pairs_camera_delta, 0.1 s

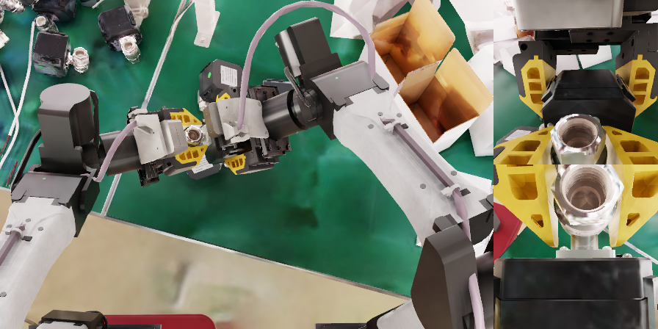R -29 -41 746, -75 24 61, -24 -97 10, 66. L -73 -40 716, 90 -21 39, 26 96 -8, 29. Camera 864, 2 -36 -93

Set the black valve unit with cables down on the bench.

R: grip=-12 | L: position x=-1 y=+1 z=+3 rotation rx=+0.1 ry=-0.4 rz=+0.1 grip=-16
